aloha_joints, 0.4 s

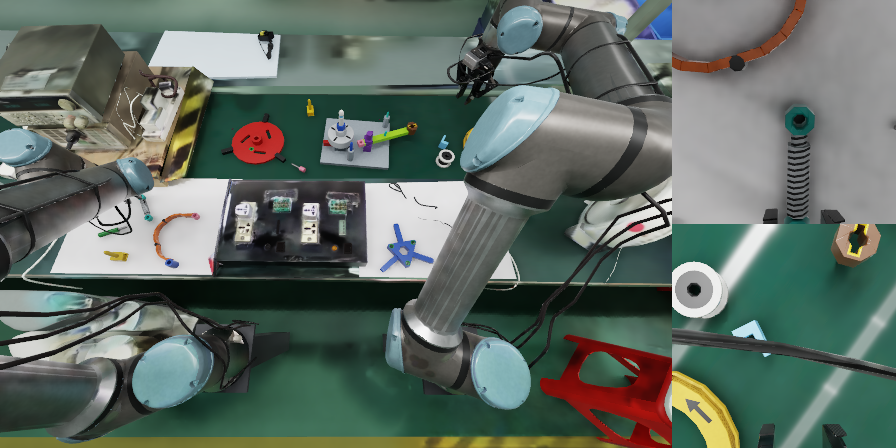R joints 73 -49 59 -99 -90 37, 769 -411 153, 0 0 -100, 81 58 0, 30. L joints 112 -77 121 -146 -88 -10, 442 631 65, 18 10 -98, -52 85 -1, 27. Camera 76 1 753, 38 0 -93, 1 -100 0
[1.946, -1.340, 2.109, -2.543, -1.540, -0.168, 0.31, 1.266, -0.855, 1.021, -1.736, -1.572, 0.643, 0.34]

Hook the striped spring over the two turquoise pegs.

[1.948, -1.312, 2.120, -2.581, -1.540, -0.168, 0.32, 1.266, -0.855, 1.021, -1.736, -1.572, 0.643, 0.34]
